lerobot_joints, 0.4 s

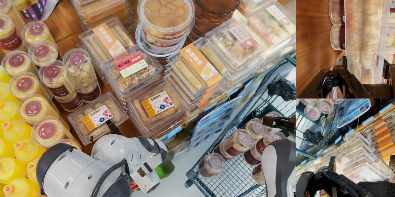R joints -5 -50 -10 -146 -2 124 -15, 389 -332 455, 47 1 -88, -1 100 0, 87. L joints 7 7 -33 -166 110 104 -83, 408 265 137, 72 65 -24, 18 15 97, 53. Camera 62 53 1238, 41 5 -91, 12 -99 0
{"right_j1.pos": -5.1, "right_j2.pos": -50.5, "right_j3.pos": -10.2, "right_j4.pos": -146.3, "right_j5.pos": -1.8, "right_j6.pos": 123.6, "right_j7.pos": -15.5, "right_grip.pos": 100, "left_j1.pos": 6.6, "left_j2.pos": 6.6, "left_j3.pos": -33.2, "left_j4.pos": -166.4, "left_j5.pos": 110.0, "left_j6.pos": 103.8, "left_j7.pos": -82.5, "left_grip.pos": 60}

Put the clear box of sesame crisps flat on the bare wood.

{"right_j1.pos": -5.1, "right_j2.pos": -50.5, "right_j3.pos": -10.2, "right_j4.pos": -146.3, "right_j5.pos": -1.8, "right_j6.pos": 123.6, "right_j7.pos": -15.5, "right_grip.pos": 100, "left_j1.pos": 9.8, "left_j2.pos": 15.6, "left_j3.pos": -27.9, "left_j4.pos": -162.3, "left_j5.pos": 120.1, "left_j6.pos": 102.6, "left_j7.pos": -85.0, "left_grip.pos": 14}
